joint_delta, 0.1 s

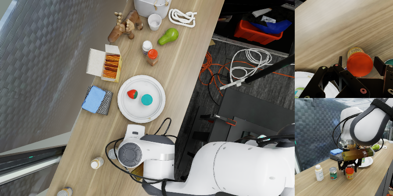R joints 16 18 1 -127 -2 146 49, 527 172 39, 0 1 -100, 50 87 1, 71. Camera 502 80 1040, 6 -12 -99, -93 -38 -1

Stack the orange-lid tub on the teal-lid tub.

R500500500500498500501499
